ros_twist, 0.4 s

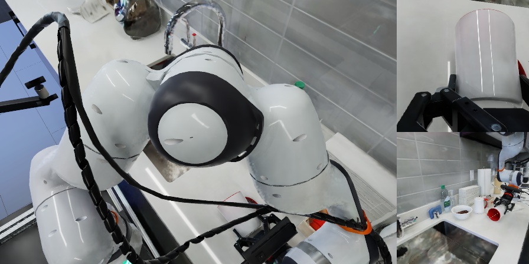R 332 -175 39, 11 81 -58, 99 -2 16, 76. Camera 90 -270 805, 34 47 -82, 81 -59 0

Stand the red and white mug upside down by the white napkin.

twist: {linear: {x: 0.001, y: 0.000, z: 0.000}, angular: {x: 0.01, y: 0.01, z: 0.00}}
gripper: {position: 0.035}
